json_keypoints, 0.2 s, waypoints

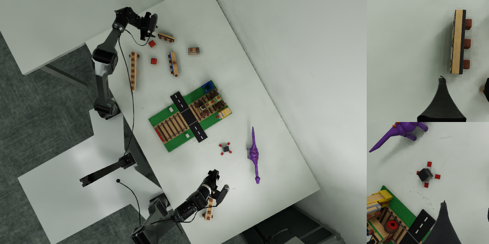R 327 -267 196, 50 5 -86, -70 -57 -44, 47. L 419 561 63, 46 -24 -86, -67 -73 -16, 47. Camera 294 -5 1331, 2 4 -100, 88 -47 0
{"right": {"points": [267.0, -273.1, 299.6, 350.8, -248.1, 210.8, 303.8, -286.2, 181.3]}, "left": {"points": [364.5, 589.6, 166.1, 396.8, 537.0, 57.9, 441.6, 585.5, 68.4]}}

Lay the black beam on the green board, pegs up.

{"right": {"points": [267.0, -273.1, 299.6, 350.8, -248.1, 210.7, 303.9, -286.3, 181.3]}, "left": {"points": [364.8, 585.2, 163.8, 396.0, 530.5, 56.3, 441.8, 578.9, 66.0]}}
